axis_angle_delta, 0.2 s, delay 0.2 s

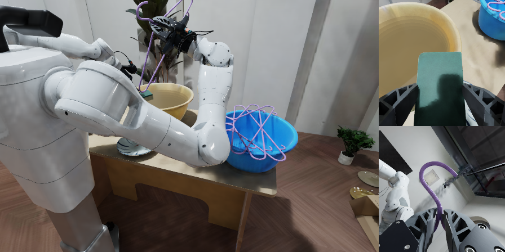R 406 -97 569, -2 91 42, 67 -30 68, 13. L 481 60 246, 43 -36 -83, -65 -76 -1, 58. Camera -286 -516 637, 79 33 -51, 38 -92 0

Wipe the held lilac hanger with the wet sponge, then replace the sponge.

right position: -2.3 0.6 0.5; rotation: -0.11 -0.93 0.36 8.4; gripper: 0.0
left position: 6.2 1.1 -0.4; rotation: -0.24 -0.26 0.93 5.9; gripper: 1.7
